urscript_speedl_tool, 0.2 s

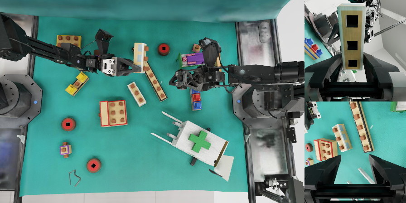R 124 686 193, -58 80 13, 81 57 9, 51. L -13 658 231, 96 -25 -16, -29 -90 -32, 31. Camera 826, 5 98 18, 100 -5 0

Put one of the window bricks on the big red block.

speedl(in_tool([0.086, -0.109, -0.018, 0.64, 0.21, -0.10]), a=5) # right
rq_move(54) # right
speedl(in_tool([-0.002, 0.001, 0.000, 0.00, 0.00, 0.00]), a=5) # left
rq_move(255) # left
